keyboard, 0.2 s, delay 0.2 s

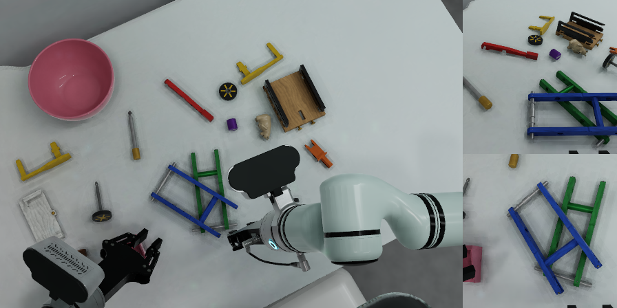R 21 872 84, -31 95 7, 87 26 42, 25. L -131 875 69, 47 68 57, 84 -13 -53, 21. Camera 949, 0 97 23, 100 0 0

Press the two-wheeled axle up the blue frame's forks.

R> x1 L> a5 f4 w30 x1
